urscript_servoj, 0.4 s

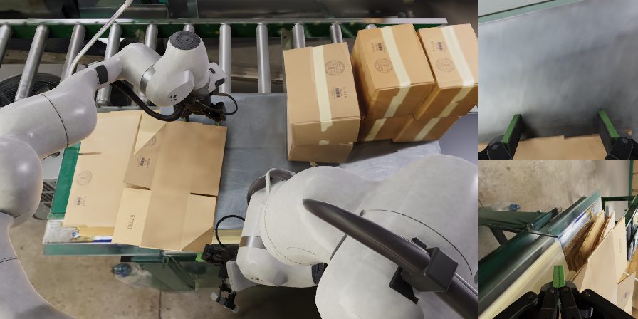R joints 40 24 8 -147 151 140 97, 270 106 -8, 19 74 -64, 22 61 77, 0. L joints -148 -76 114 -85 71 112 -35, 671 118 -1, -2 -2 -100, -16 -99 2, 90. Camera 70 10 958, 45 0 -89, -1 -100 0
servoj([0.7015, 0.4244, 0.1437, -2.5569, 2.6269, 2.4388, 1.6995]) # right
rq_move(254) # right
servoj([-2.5873, -1.3258, 1.9894, -1.4780, 1.2337, 1.9499, -0.6097]) # left
rq_move(1) # left

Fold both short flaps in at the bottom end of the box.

servoj([0.7131, 0.4405, 0.1424, -2.5303, 2.6384, 2.4511, 1.7007]) # right
rq_move(255) # right
servoj([-2.6020, -1.3146, 1.9822, -1.4978, 1.2666, 1.9440, -0.6175]) # left
